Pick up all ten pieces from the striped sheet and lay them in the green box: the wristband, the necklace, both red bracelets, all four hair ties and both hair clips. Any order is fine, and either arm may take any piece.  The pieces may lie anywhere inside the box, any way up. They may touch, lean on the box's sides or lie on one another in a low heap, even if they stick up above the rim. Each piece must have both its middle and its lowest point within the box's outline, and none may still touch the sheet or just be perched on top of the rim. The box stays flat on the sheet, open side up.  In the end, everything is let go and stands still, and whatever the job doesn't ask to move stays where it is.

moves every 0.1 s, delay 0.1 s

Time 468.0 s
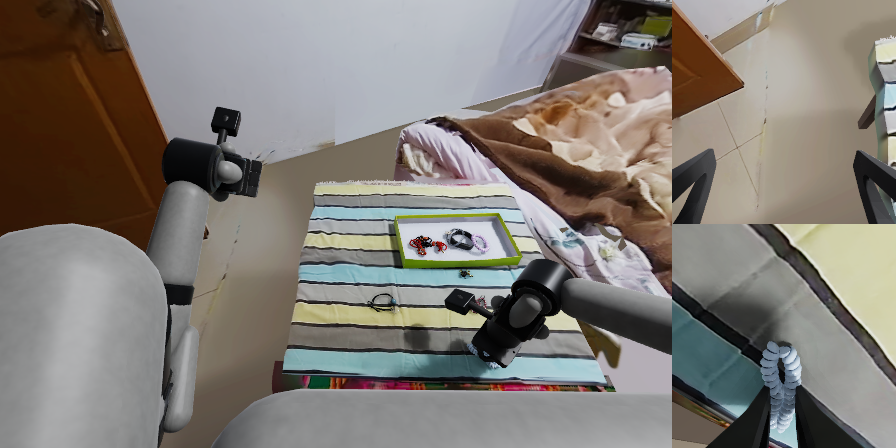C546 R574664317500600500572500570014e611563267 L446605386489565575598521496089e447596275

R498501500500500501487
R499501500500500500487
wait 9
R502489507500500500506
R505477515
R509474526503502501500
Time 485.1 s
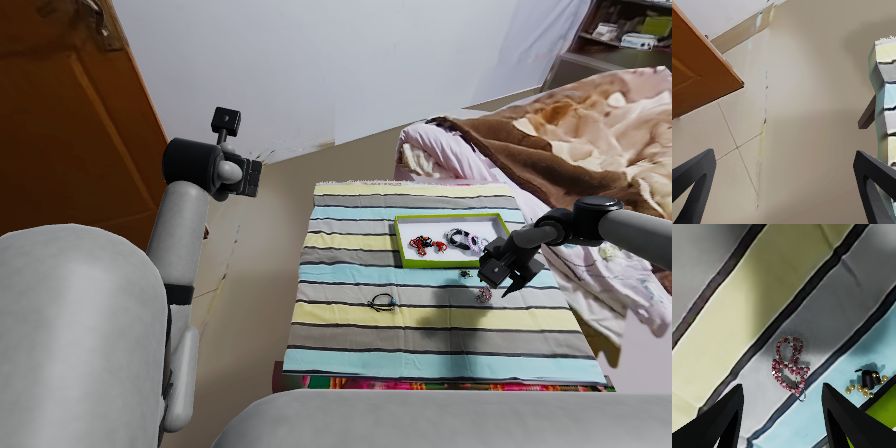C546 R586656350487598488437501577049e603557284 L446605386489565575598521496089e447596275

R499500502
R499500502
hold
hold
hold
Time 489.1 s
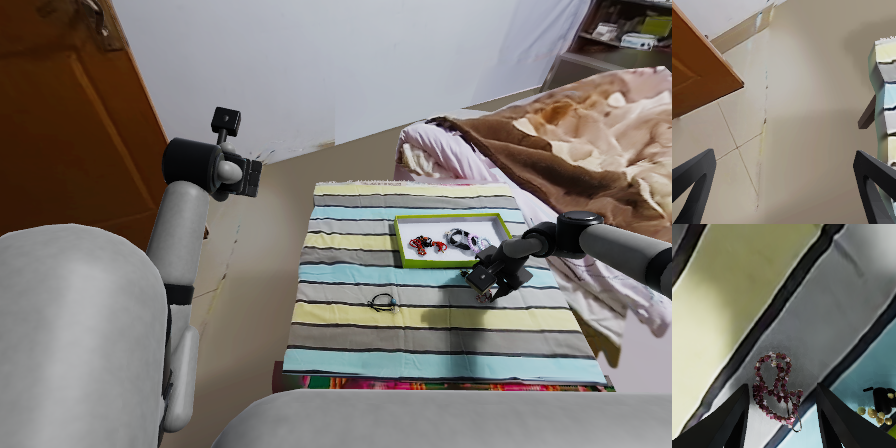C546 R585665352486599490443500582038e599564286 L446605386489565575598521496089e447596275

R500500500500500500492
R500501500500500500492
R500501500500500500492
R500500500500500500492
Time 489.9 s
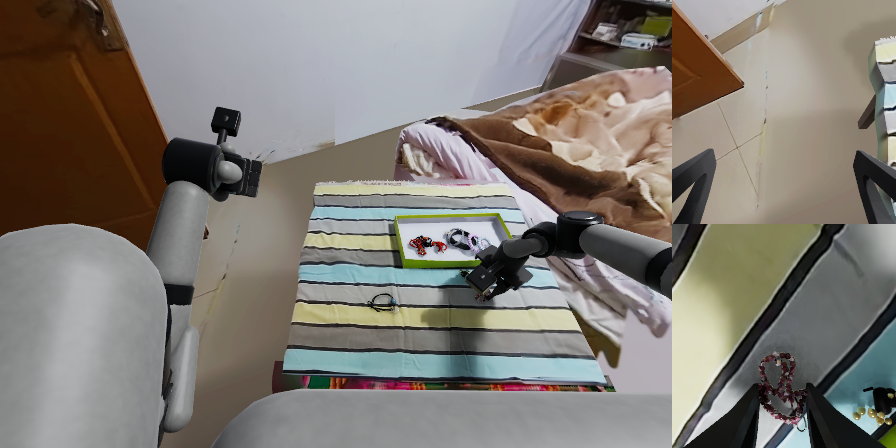C546 R585665352486599490443500582029e599564286 L446605386489565575598521496089e447596275

hold
hold
R497487504
R494474508
R493475512500508502500
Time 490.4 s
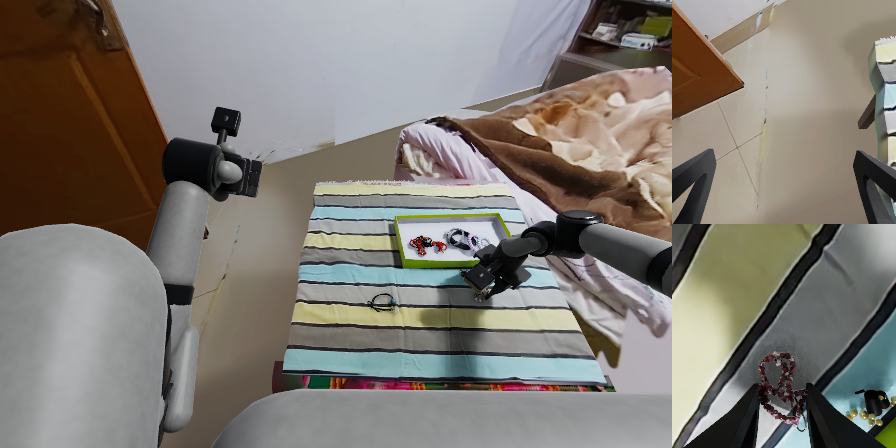C546 R581660354483598491445499584029e600562285 L446605386489565575598521496089e447596275

R494481516501516503500
R493489511500518504500
R490492510500517504500
R490493511500517505500
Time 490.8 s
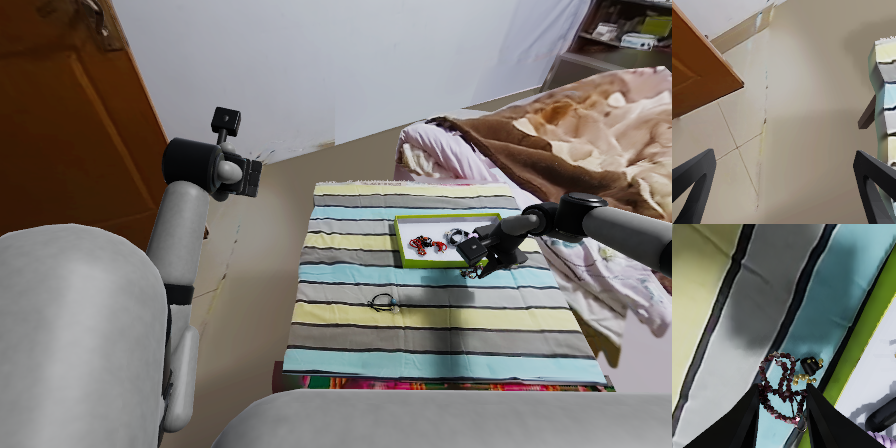C546 R578653361477597497466494594029e602559285 L446605386489565575598521496089e447596275

R488494513500517505500
R488494514501517505500
R486495515501517506500
R485496515501517506500
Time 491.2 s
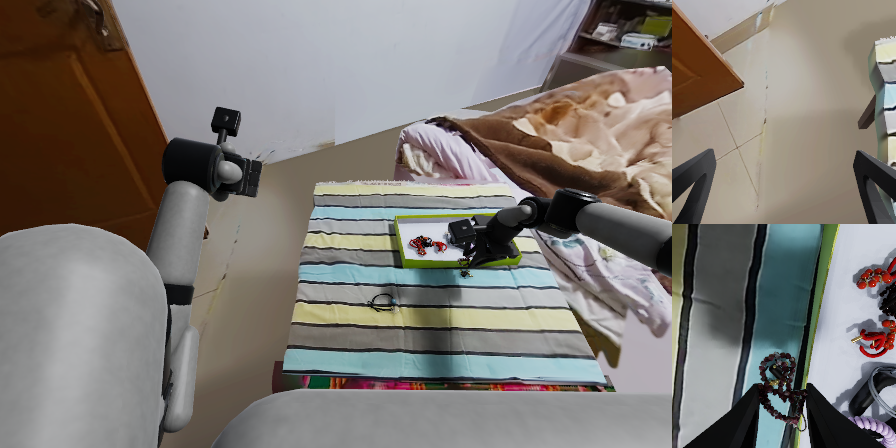C546 R573651366470595505491492599029e602559285 L446605386489565575598521496089e447596275

R485496516501518506500
R481495517502517506500
R482495518502517506500
R483496517501517506500
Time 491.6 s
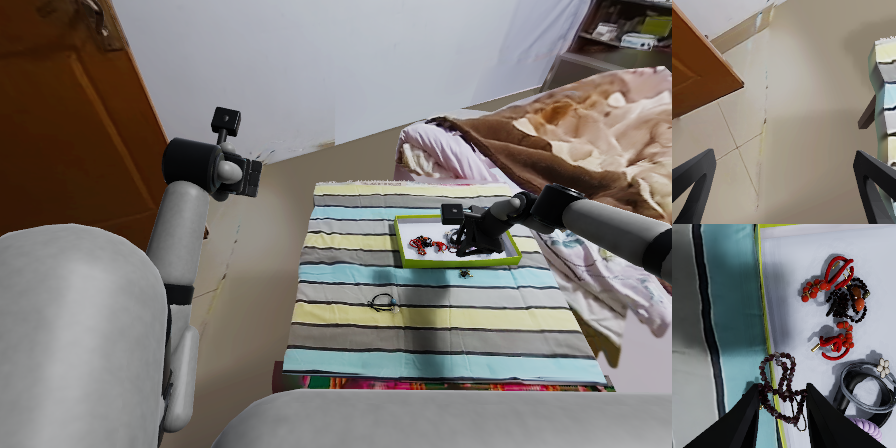C546 R568648374465592516521490597029e600562286 L446605386489565575598521496089e447596275

R483497517501517506500
R482498517501517507500
R481499517501517507500
R482501517501517506500
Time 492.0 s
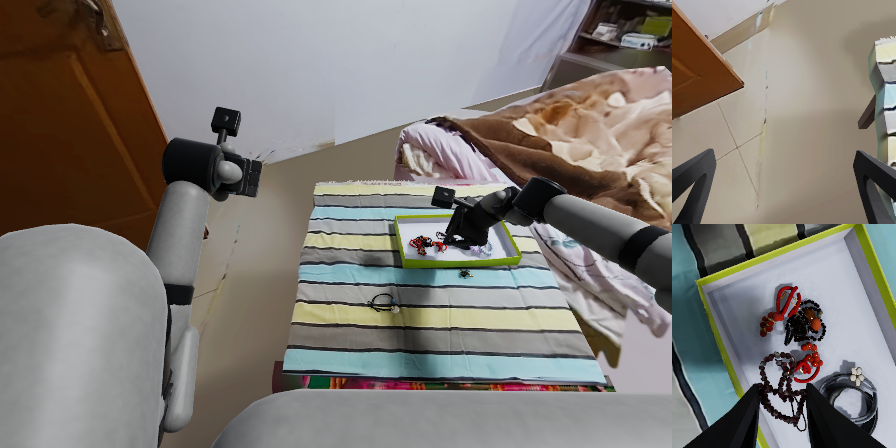C546 R563647381464589526543491590029e597565288 L446605386489565575598521496089e447596275

R482501517501517506500
R482503516501517506500
R484505515501518506500
R483508515501518507500
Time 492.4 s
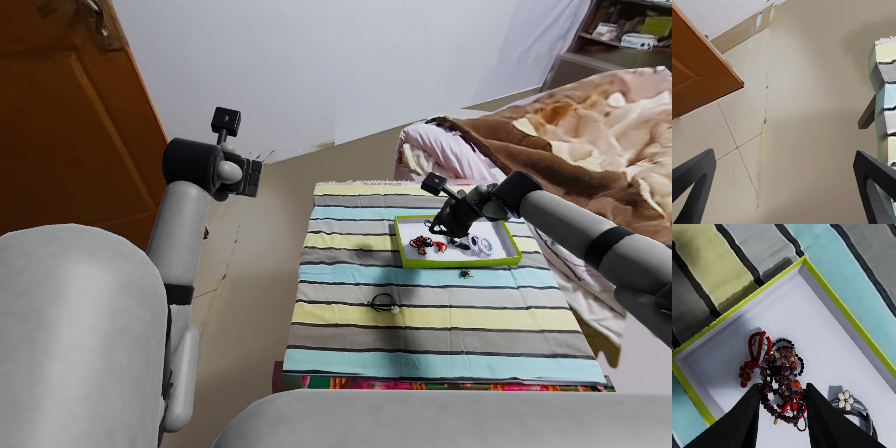C546 R557646390465586538565493576029e590570290 L446605386489565575598521496089e447596275

R483509514500517507500
R484513512500517507500
R484514512501517507500
R489512505500510504500
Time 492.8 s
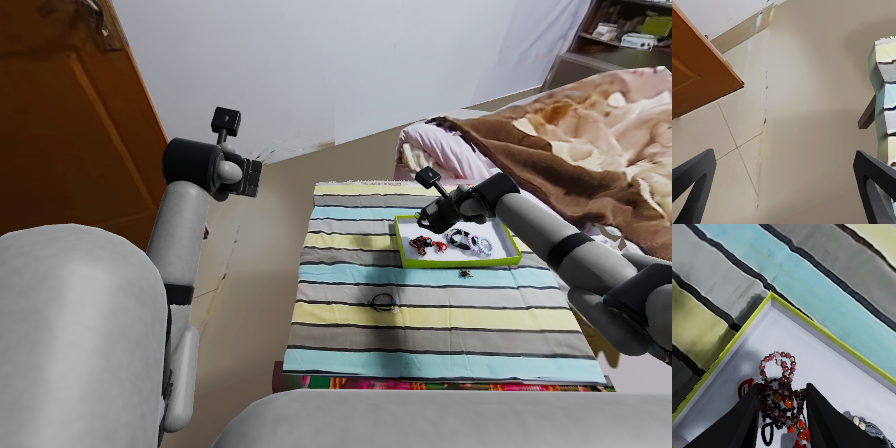C546 R553649397469582549582497557029e582576292 L446605386489565575598521496089e447596275

R492514500499504502500
R497514502499503501500
R498513503500503501500
R495509503
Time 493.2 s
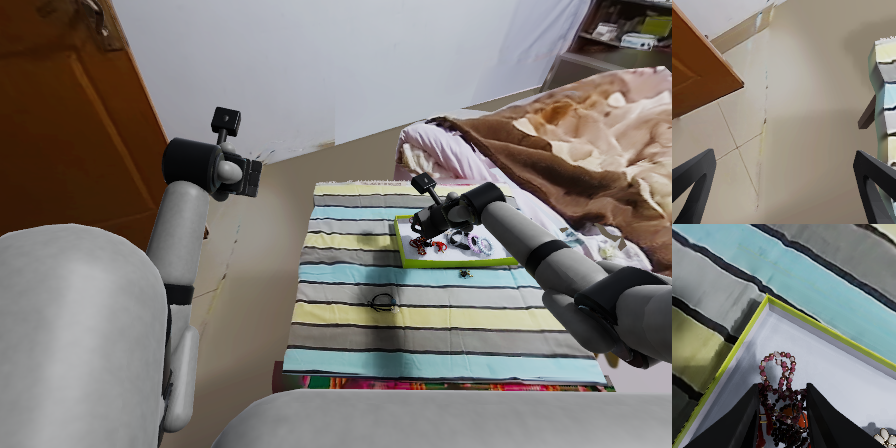C546 R551655397470582549585500552029e577579294 L446605386489565575598521496089e447596275

R496507503501501501500
R498508502
R499508502500502501500
R498508502
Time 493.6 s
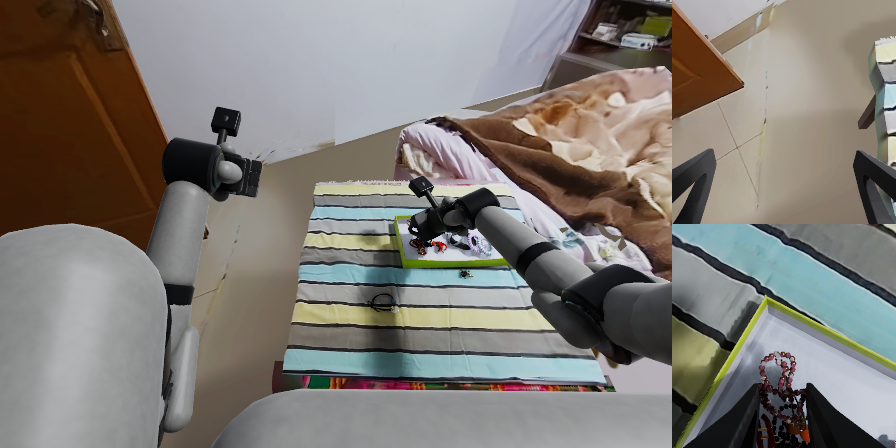C546 R551657398470581550586500550029e574579295 L446605386489565575598521496089e447596275

R497508501
R497507499500501501514
R498505497499501501514
R499505497499500500509
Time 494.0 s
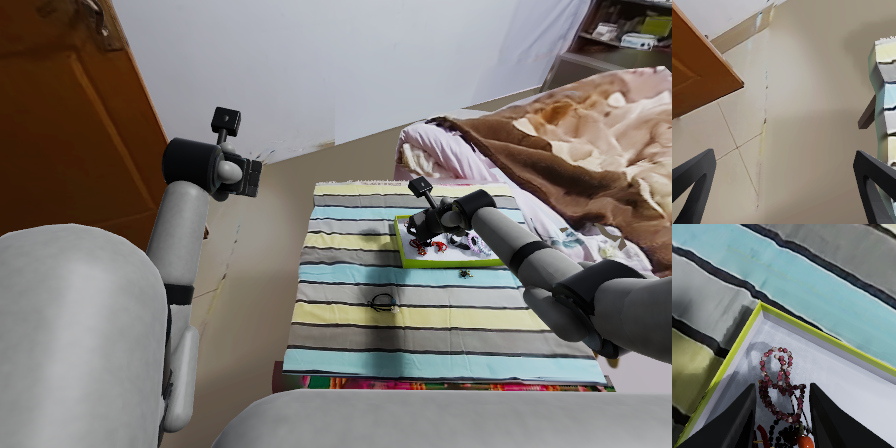C546 R550659398471581551587500550041e573579296 L446605386489565575598521496089e447596275

hold
R498501500
R498501500
hold
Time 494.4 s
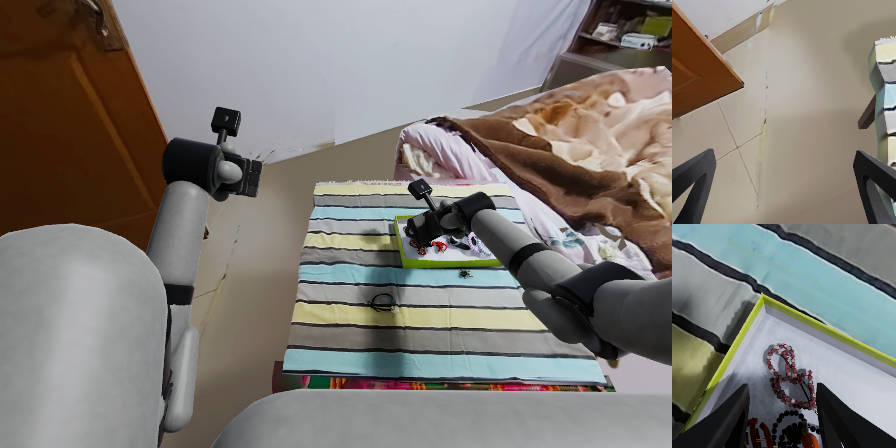C546 R550660398470581550587501550042e573579295 L446605386489565575598521496089e447596275

hold
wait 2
R506488497500501500500
R511475494499502500500
R523478485498505498500
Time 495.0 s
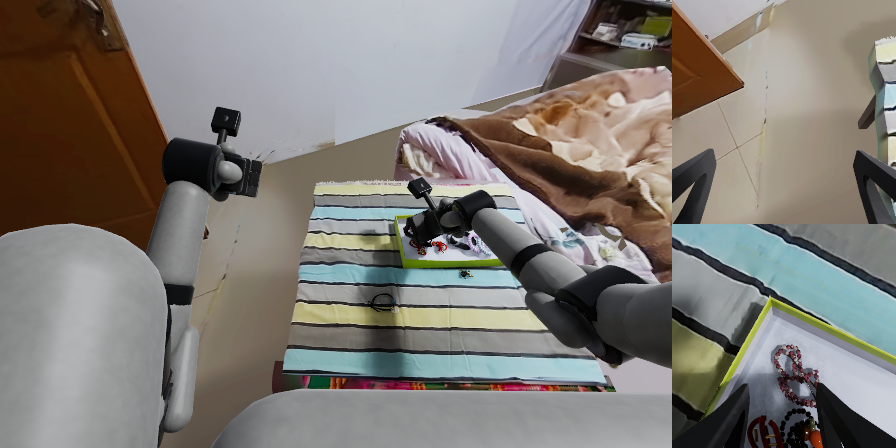C546 R550654397469581550587503549042e576580293 L446605386489565575598521496089e447596275

R530488476497508497500
R528497469496509498500
R527505465495509498500
R528504467496509498500
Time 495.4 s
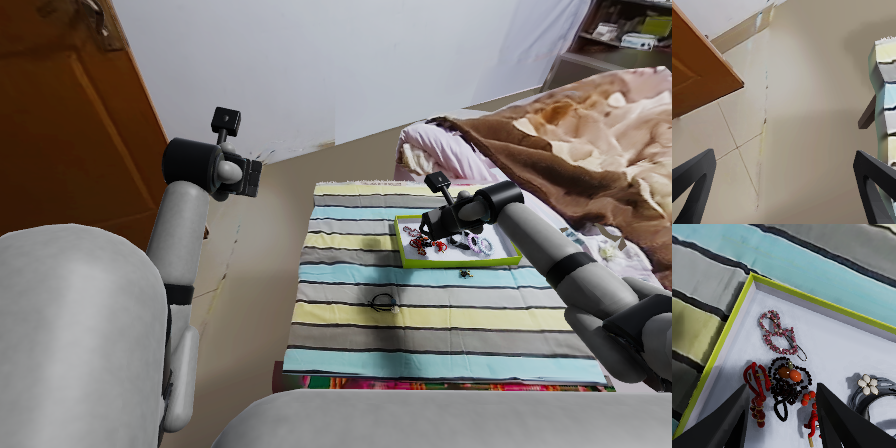C546 R559649388477584550592502538042e586583284 L446605386489565575598521496089e447596275

R526503468496509498500
R516505479497505498500
R514507479498505499500
R518505473497507499500
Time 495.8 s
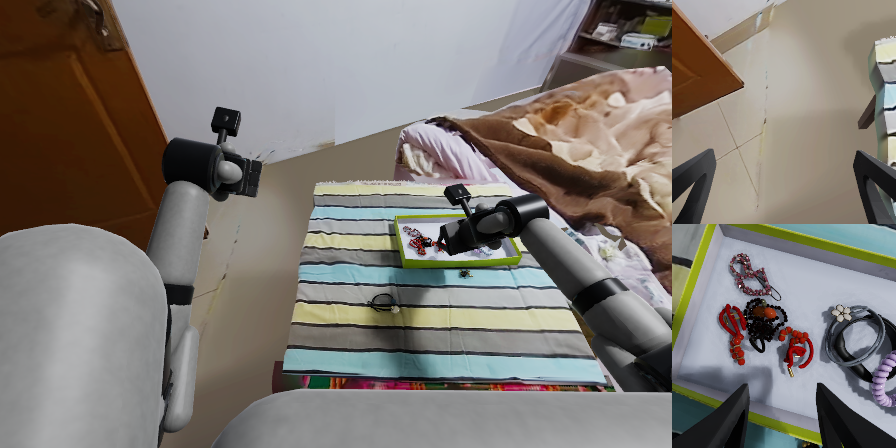C546 R566649379483585549596502529042e591587276 L446605386489565575598521496089e447596275

R521508469496508498500
R515509477497505498500
R509508482498503499500
R510506485e497512484
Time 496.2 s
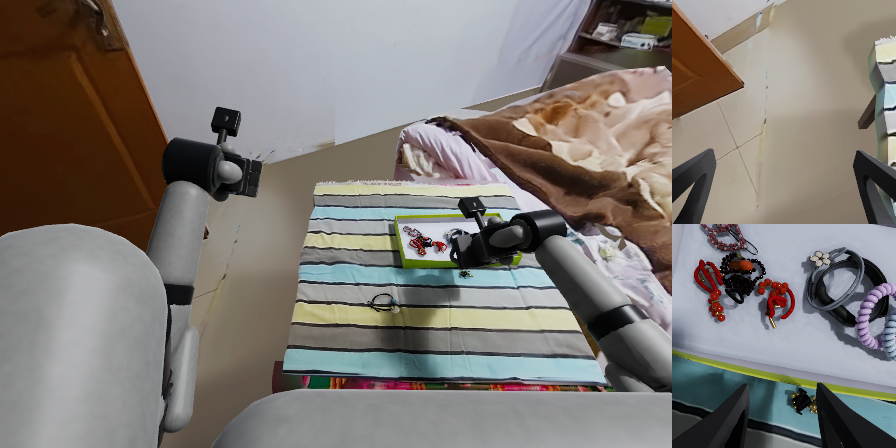C546 R572652370488587547598502521042e592591268 L446605386489565575598521496089e447596275

R511506486499502499500e496512484
R505508486
R500505490499501502500
R502504492
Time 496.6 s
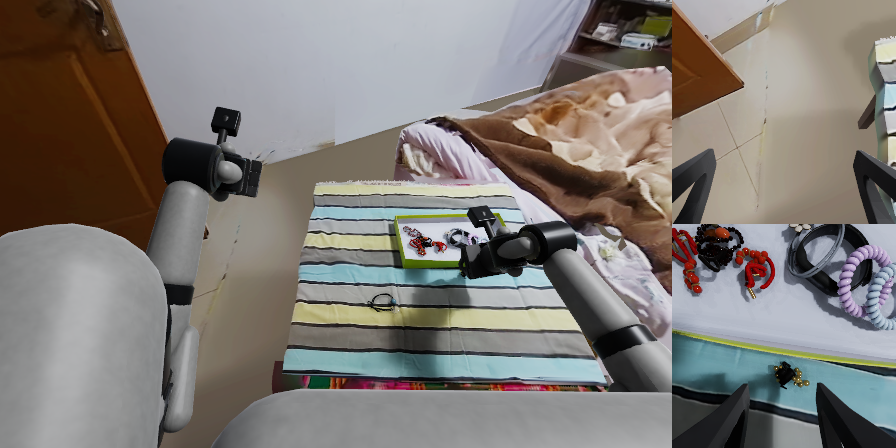C546 R576654365490588547598501518042e592594263 L446605386489565575598521496089e447596275

R504503493
R503503493499501500500e496507493
R505503493e495507493
R500503494
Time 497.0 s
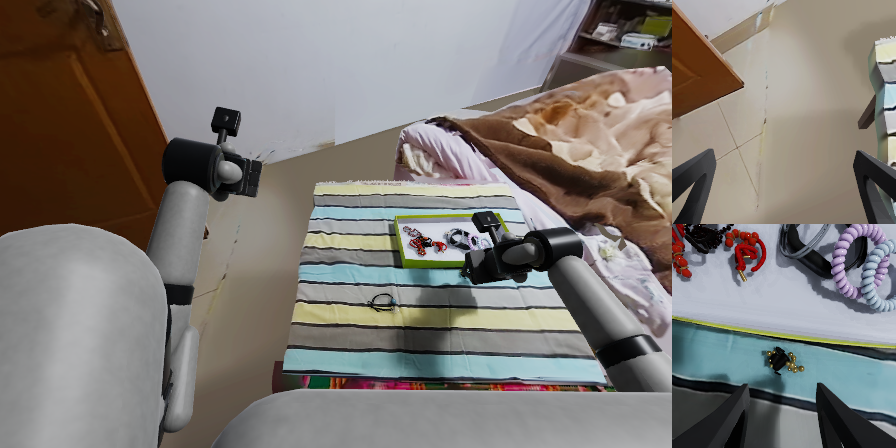C546 R579655363493588547599499517042e592595261 L446605386489565575598521496089e447596275

R496502496
R499501498
R499499500
hold
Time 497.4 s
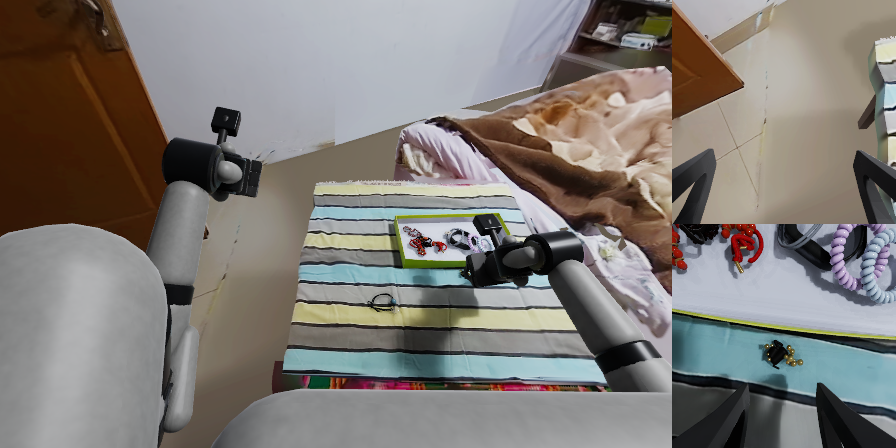C546 R578655362491588546599501516042e589597261 L446605386489565575598521496089e447596275

hold
R497506504500504501500
R497512507500508500500
R496513507500509500500
R497509507500505500500
R500507507
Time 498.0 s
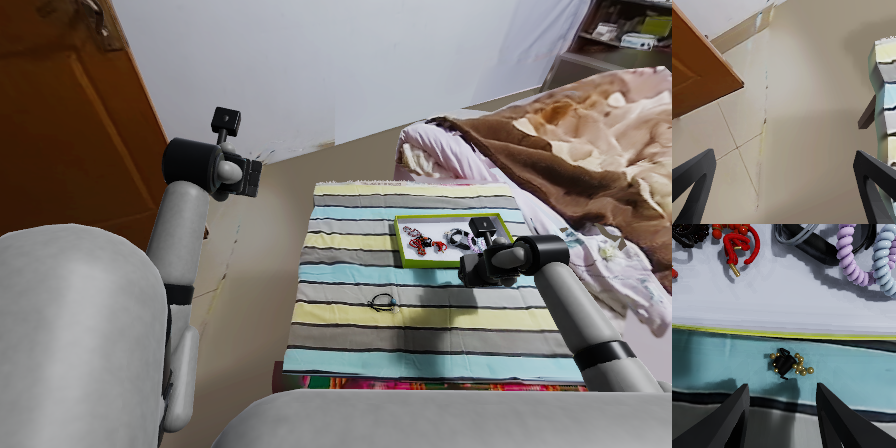C546 R576660363494589546600503508042e585599262 L446605386489565575598521496089e447596275

R502508505e490505503
R500504507e489505503
R496505505
R499508503
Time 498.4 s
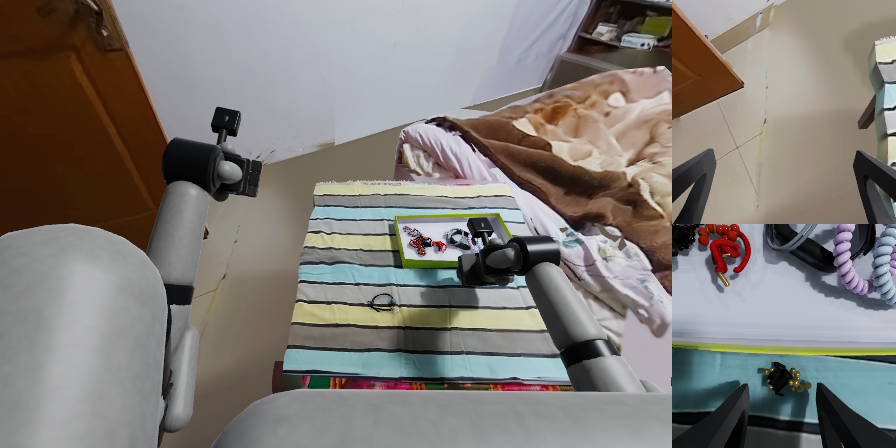C546 R577663365496589545600501507042e582600264 L446605386489565575598521496089e447596275

R499507504
R498502505501499500495
R498501504501499500495
R497501502500499500492
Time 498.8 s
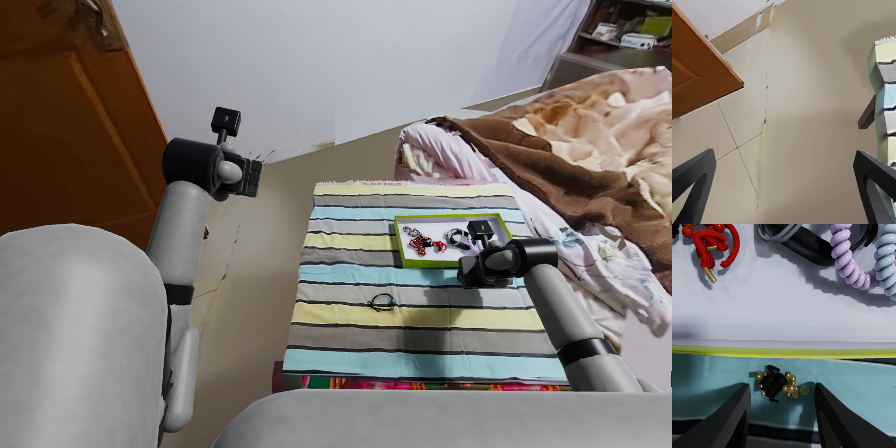C546 R578664366496589546600501507037e582600264 L446605386489565575598521496089e447596275

R498501501500499500492
R498501501500499500492
R497501501500499500492
R499501501500500500492
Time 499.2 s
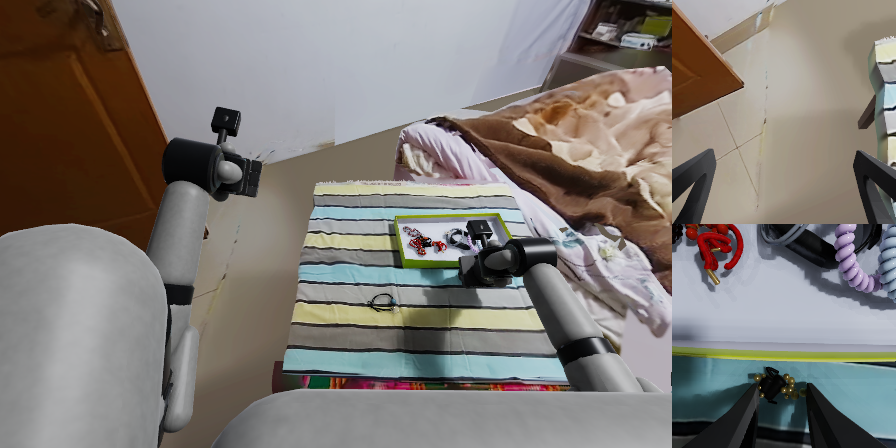C546 R578664366496589546600501507029e582600264 L446605386489565575598521496089e447596275

R500501500500500500495
R500501500500500500506
hold
hold
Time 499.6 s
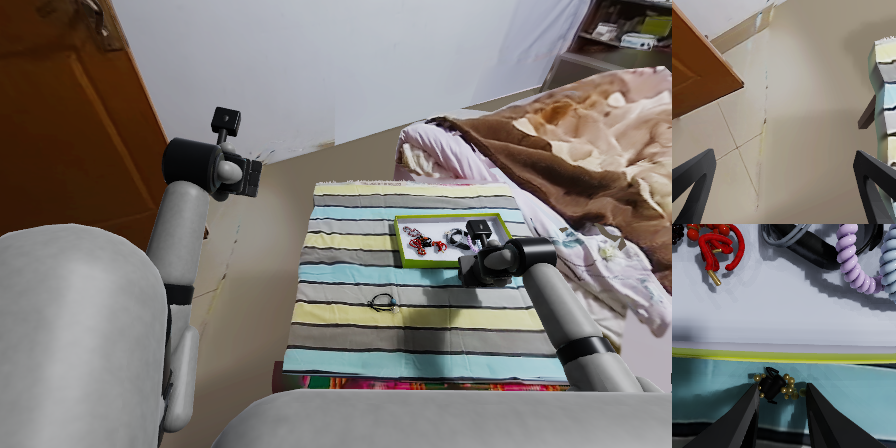C546 R578664366496589546600501507029e582600264 L446605386489565575598521496089e447596275

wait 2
R499488496
R499474493
R494461502503496501500
R496458509504494499500
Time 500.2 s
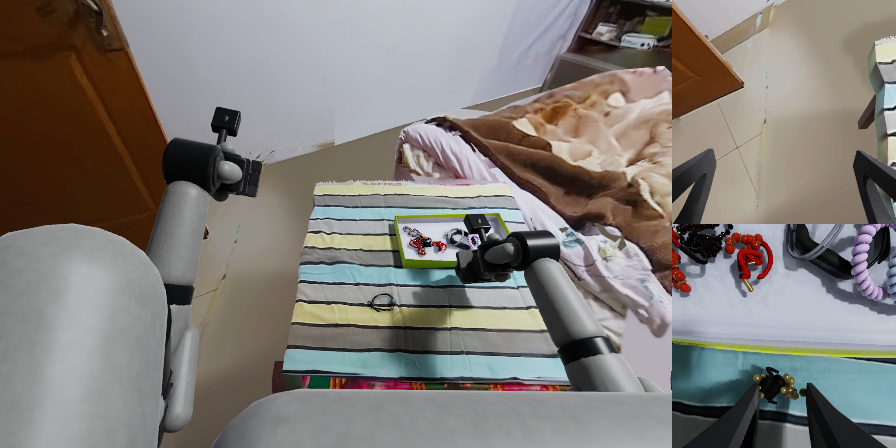C546 R574655366493588547599502511029e583599265 L446605386489565575598521496089e447596275

R489470518503494500500
R484479530505494500500
R483488528504495501500
R483494528503495501500
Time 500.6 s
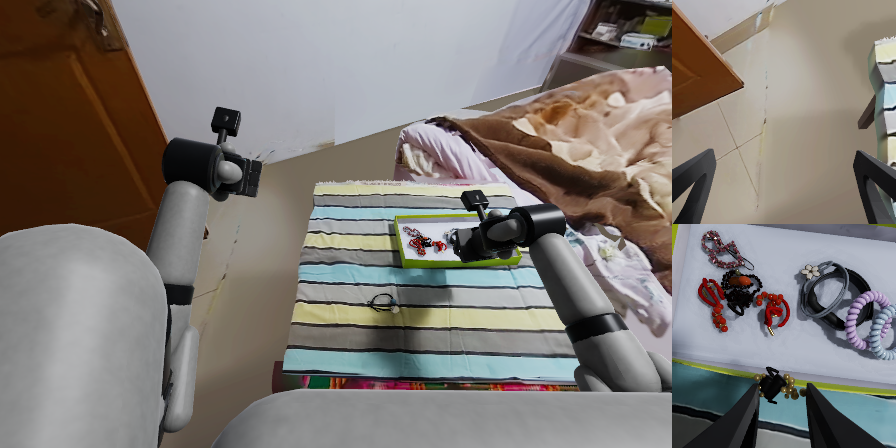C546 R569647375488586550598502520029e584595272 L446605386489565575598521496089e447596275

R483499531503494501500
R483497532504495501500
R484499532504495500500
R482503531504495501500
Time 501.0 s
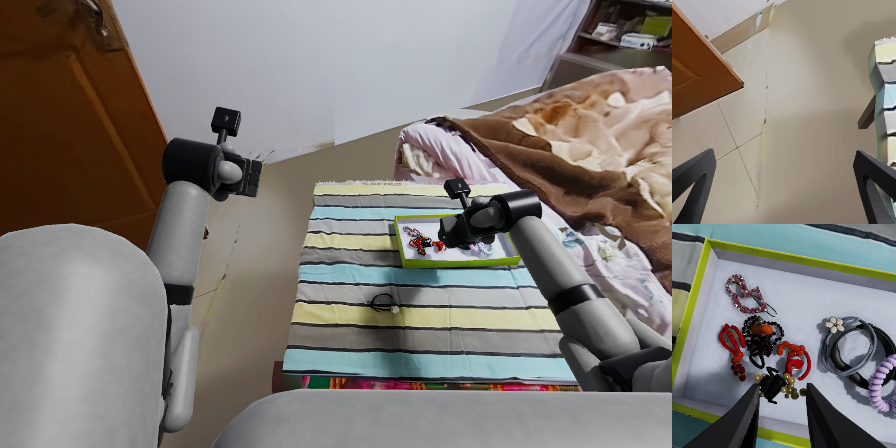C546 R563648386484584552596501526029e582591279 L446605386489565575598521496089e447596275

R483504527503495501500
R489501518502497501500
R492504513
R494509510502499500500
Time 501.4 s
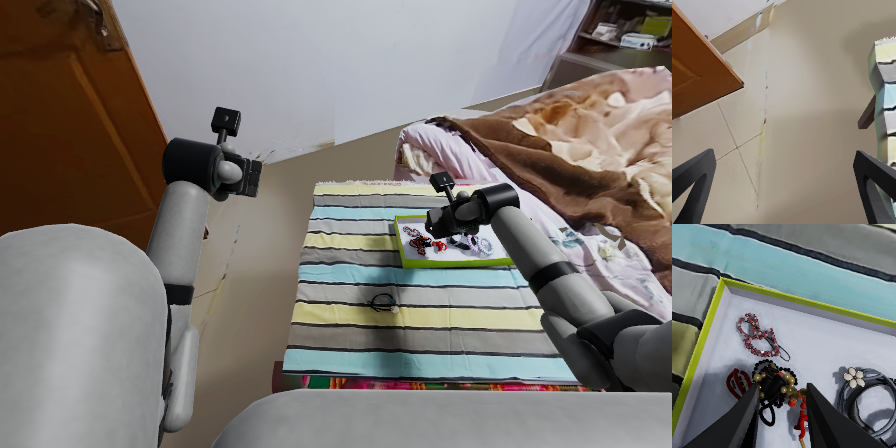C546 R559650394481582554595502531029e578587286 L446605386489565575598521496089e447596275

R494511508
R494508506
R495504507501499501500
R495502507
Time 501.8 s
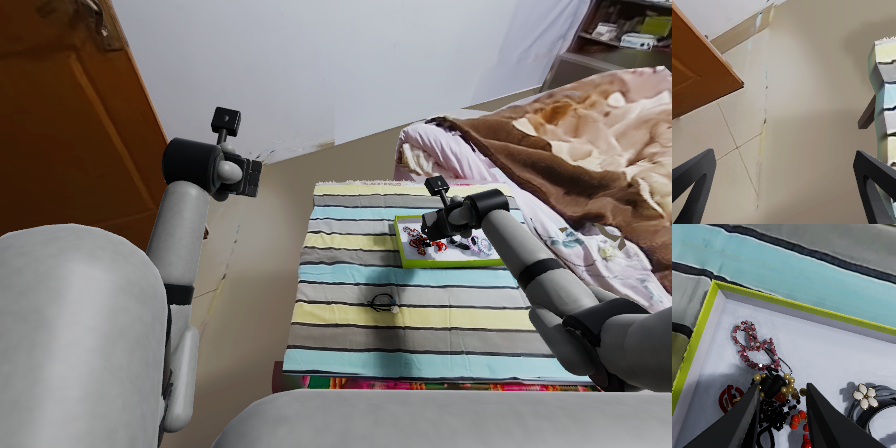C546 R558655396481582554595501532029e575586289 L446605386489565575598521496089e447596275

R496504506
R496504506
R496503506501499501500
R497501505
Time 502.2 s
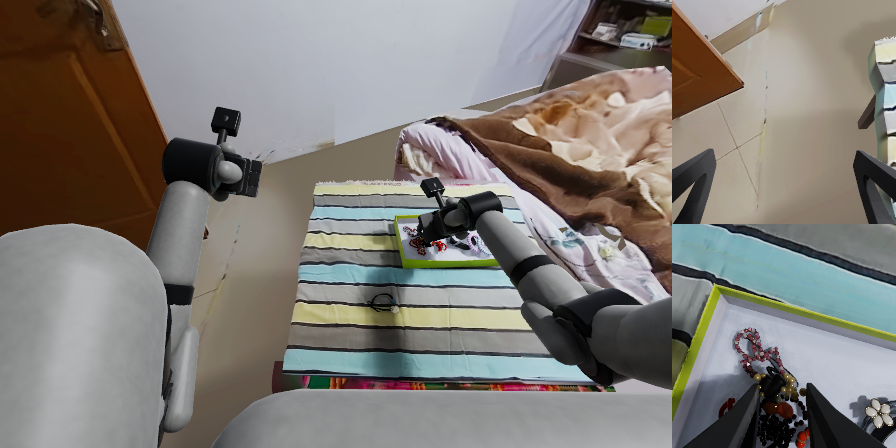C546 R556658397480582554594502533029e573584291 L446605386489565575598521496089e447596275

R499499503501500500514
R499498502501500500514
R500497503501500500509
R500498502
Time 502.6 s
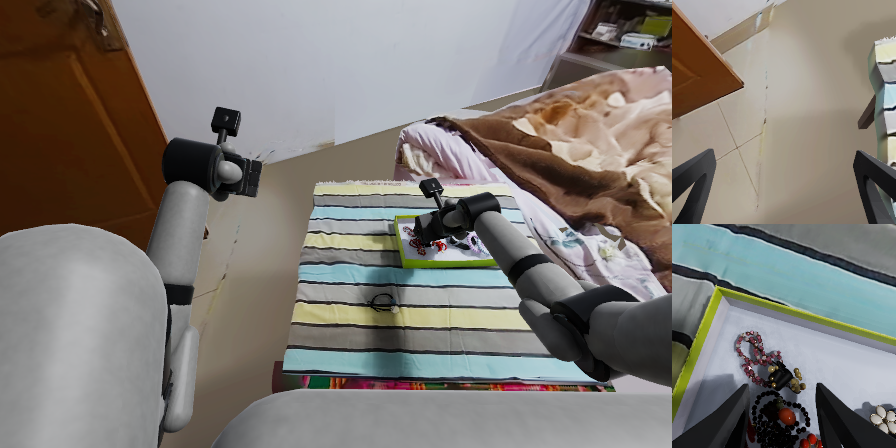C546 R556658397479582554594501534042e572584292 L446605386489565575598521496089e447596275

R500497502
hold
hold
hold
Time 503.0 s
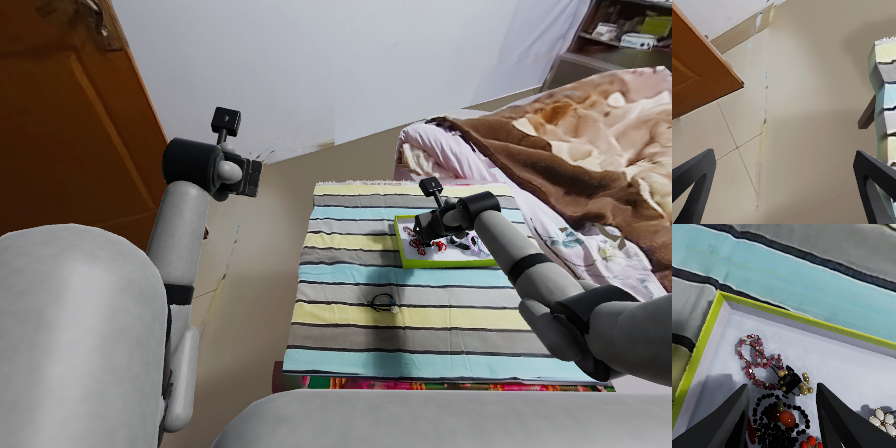C546 R556657398479581554594501534042e573585291 L446605386489565575598521496089e447596275

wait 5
R496492491
R492483482499499500500
R491489475495493496500
R492502468491489492500
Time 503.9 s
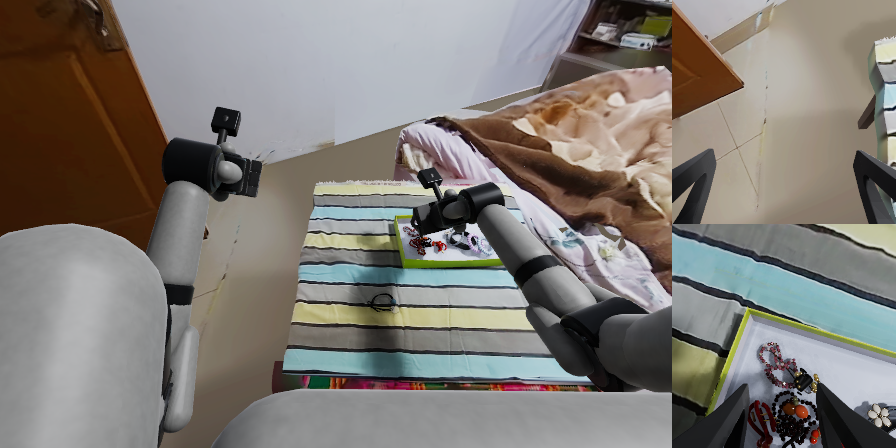C546 R552649394478581554593500538042e577585288 L446605386489565575598521496089e447596275

R490504468490487491526
R487499472491486492526
R487498474492486492514
R488497476492487492500
